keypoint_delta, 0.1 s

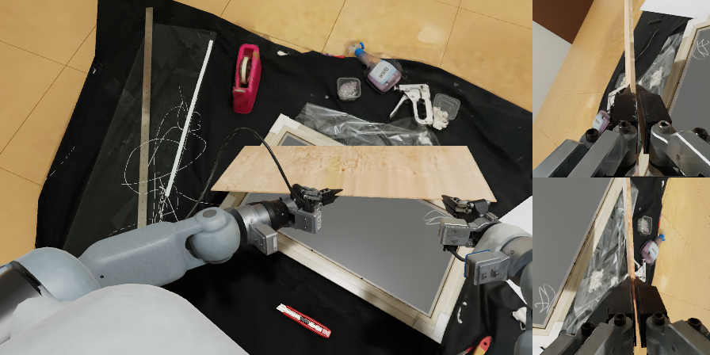R 361 814 310, -18 67 72, -8 -74 67, 3. L 158 867 345, 87 28 41, 7 75 -66, 3. Camera 1187, 0 92 40, 100 0 0

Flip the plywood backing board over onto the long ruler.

R498497503500495504500501498 L499498502500495504501501498
